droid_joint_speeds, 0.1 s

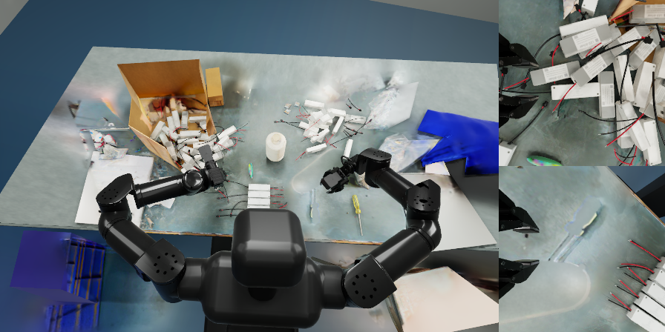R joints -84 -56 123 -79 -11 -24 55, 399 -310 61, -18 26 -95, 81 59 1, 39. L joints -64 57 -96 -118 143 -4 74, 395 199 93, 19 9 -98, 43 -90 0, 40. Camera 37 37 1213, 36 1 -93, 5 -100 1

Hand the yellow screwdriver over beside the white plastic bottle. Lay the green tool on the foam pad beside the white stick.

[0.28, 0.11, -0.30, 0.78, 0.47, -1.15, 0.05, 0.59, -0.09, -0.42, -0.04, 0.34, -0.01, 0.36, -0.06, 0.60]
